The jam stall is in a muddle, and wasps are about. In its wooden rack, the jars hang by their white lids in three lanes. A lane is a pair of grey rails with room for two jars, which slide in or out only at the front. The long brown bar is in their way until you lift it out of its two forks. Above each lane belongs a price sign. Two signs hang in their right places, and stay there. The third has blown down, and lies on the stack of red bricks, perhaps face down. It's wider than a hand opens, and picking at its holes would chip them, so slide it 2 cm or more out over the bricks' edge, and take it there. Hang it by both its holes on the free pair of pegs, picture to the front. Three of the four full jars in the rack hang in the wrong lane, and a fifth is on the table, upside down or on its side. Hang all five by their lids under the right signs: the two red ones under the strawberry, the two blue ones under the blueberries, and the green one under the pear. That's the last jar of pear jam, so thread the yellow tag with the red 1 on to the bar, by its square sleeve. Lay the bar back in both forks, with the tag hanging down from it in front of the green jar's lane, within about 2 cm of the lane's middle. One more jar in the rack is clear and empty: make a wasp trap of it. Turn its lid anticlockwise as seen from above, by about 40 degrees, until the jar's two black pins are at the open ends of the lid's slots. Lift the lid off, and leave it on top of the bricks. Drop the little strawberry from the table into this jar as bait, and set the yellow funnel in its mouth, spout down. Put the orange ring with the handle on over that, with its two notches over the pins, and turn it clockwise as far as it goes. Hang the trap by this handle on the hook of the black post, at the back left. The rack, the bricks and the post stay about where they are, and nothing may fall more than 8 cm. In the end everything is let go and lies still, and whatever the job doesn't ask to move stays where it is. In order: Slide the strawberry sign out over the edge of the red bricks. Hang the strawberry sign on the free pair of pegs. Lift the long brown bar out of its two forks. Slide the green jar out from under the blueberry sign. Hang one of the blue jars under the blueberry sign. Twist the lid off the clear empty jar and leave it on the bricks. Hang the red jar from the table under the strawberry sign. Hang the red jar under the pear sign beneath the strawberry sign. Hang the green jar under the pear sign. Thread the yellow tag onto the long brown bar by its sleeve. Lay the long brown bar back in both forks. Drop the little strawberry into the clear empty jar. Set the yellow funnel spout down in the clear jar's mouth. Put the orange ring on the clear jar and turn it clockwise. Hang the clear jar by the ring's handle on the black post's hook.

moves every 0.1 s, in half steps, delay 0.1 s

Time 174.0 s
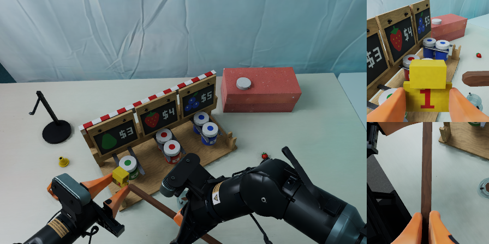C553 R495638295449586505554528579009 L465644316558524578580501441043

R507506490490508497491
R507506490490508497492
R507506490490508497491
R507506490490508497491
R507506490490508497491 L502498494502498498490
R507506490490508497491 L505498490502494496490
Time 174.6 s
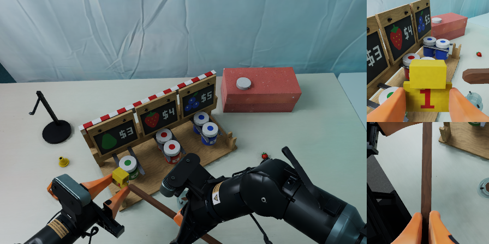C553 R495638295449586505554528579009 L465644316558524578580501441043

R507506490490508497491 L505498486504490496490
R507506490490508497491 L503498488504488496490
R507506490490508497491 L501498492504490496490
R507506490490508497491 L502498496502494498490
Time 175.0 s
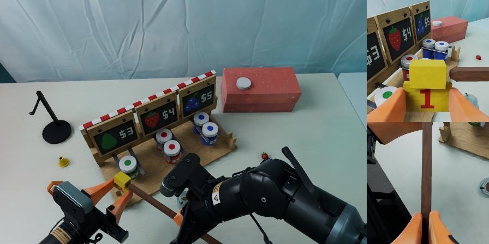C553 R495638295449586505554528579009 L466644313555521581583500444043

R507506490490506497491 L506498494
R507506490490506497491 L510498493
R507504490490506497491 L512498493
R505504490490506497491 L508496497
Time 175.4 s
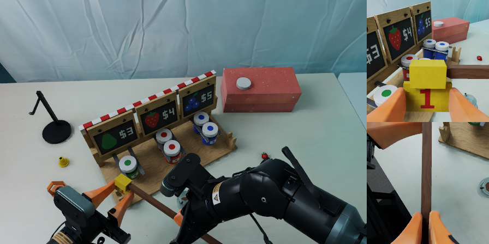C553 R495638295449586505555528579009 L467644312554521582583501445043

R505504490490506497491 L506494500
R505504490490506497491 L506494502
R505504490490506497491 L508494503
R505504490492506497491 L508494503
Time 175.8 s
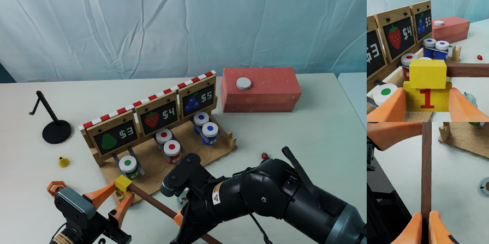C553 R495638295449586505555528579009 L467645311553521582584501445043

R505504490492506497491 L506494502
R505504490490506499491 L506494500
R505504490492506499491 L504494500
R505504490492506497491 L504496500
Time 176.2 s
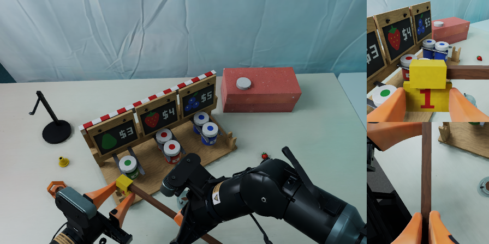C553 R495638295449586505555528579009 L467644312554521582584501445043

R505504490492506497491
R505504490492506497491
R505504490492506497491
R505504490492506499491
R505504490492506499491 L504502496
R505504490492504497491 L508502495
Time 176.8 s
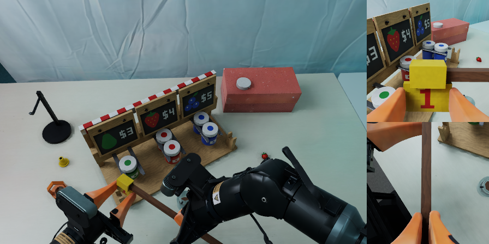C553 R495638295449586505555528579009 L468644312554520582584500445044

R505504490492504497491 L512502493
R505504490492504497491 L514502493
R498506494492504497491 L514500495
R494504498492504497491 L512498495
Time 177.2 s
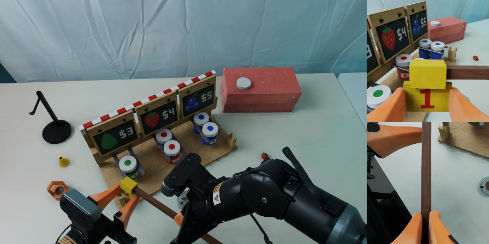C553 R495638295449586505555528579009 L470644310554521581583500445044

R492504497492504497491 L510498495500500500490
R488504501492504499491 L510498495
R484502505492506499491 L514498493
R482500507494504500491 L514498493
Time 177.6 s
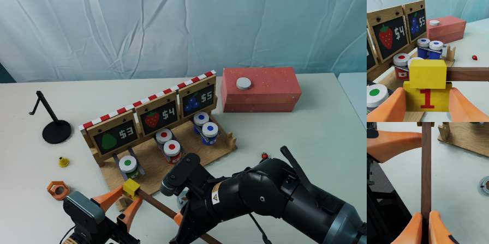C553 R495639295449586504556529578009 L472645309554522582584500445044

R479500509494504500491 L516494493
R479498515 L516492493
R481498519506496500492 L518488493
R479496523508496501492 L521484491506502496490
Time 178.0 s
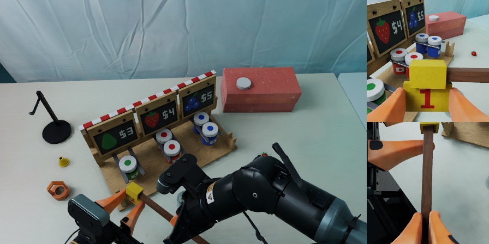C553 R493640293450587500558533574009 L473647308552524582584499446044

R474494526510496503492 L525480492508502497490
R472492530510498503492 L527476492508504497490
R468490534510500505492 L533474490510506497490
R500500500500500500492 L500500500500500500490
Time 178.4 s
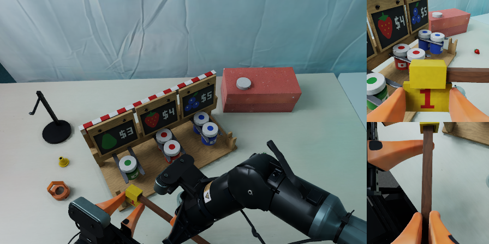C553 R493641293452588498558533575009 L472648307549526583586498449044

R500500500 L500500500
L504496498
R494498504 L504494500
R494498504 L504494500
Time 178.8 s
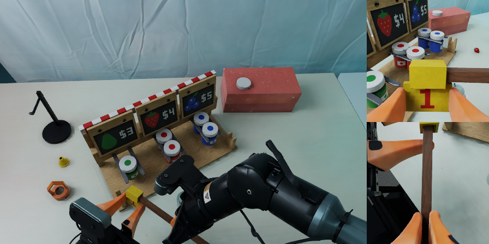C553 R493641293453588498558533574009 L473649307550527582586498449043

R494498506 L502494500
R489498509 L508494497
R485498513 L512494493500504496490
R483498513 L512494493
R479498517 L517492489500506496490
R475498520 L523492487500508496490
R475498522 L525492486500510494490
R472496524 L531490482500512494490
R468496528506500504492 L537486480501514492490
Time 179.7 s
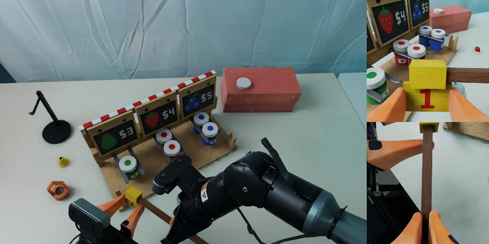C553 R493641293454589496558534574009 L472650307549528582586497449043

R468494528506500504492 L539484478501514492490
R464494532508502505492 L546482477503516492490
R462492536510502507492 L552478473503520492490
R460492535509502509492 L554476473505520492490
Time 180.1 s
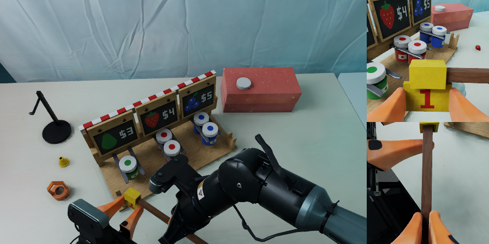C553 R492642293456589494558534574009 L471651307549529582587494451043

R462490536511502509492 L554474473506520492490
R462488536511504511492 L554472475506520494490
R462486536513504511492 L554470475508520495490
R464486536513504511492 L554470475508522495490
